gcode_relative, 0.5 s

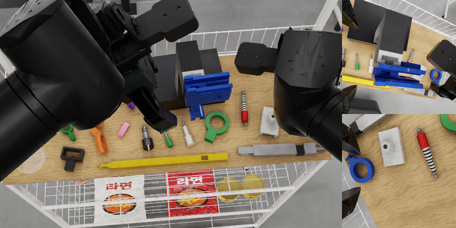R 570 -268 39, 3 -26 -96, 90 -41 13, 59. L 564 19 154, 11 -41 -91, -97 -26 0, 94. Camera 239 38 774, 43 -3 -90, -8 -100 0

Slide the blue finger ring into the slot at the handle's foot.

T1 G91 G1 X-1.2 Y-3.0 Z-11.8 A0.0 B0.4 C-0.4 S18.9
